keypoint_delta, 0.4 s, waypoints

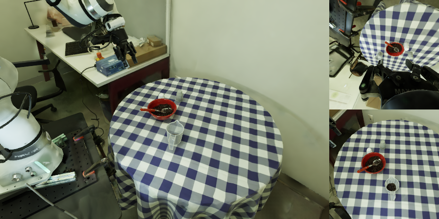R -157 381 769, 36 88 -30, 32 19 93, 81. Camera 672, 0 65 76, 100 0 0

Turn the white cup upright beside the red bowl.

R560592570444489483525477420
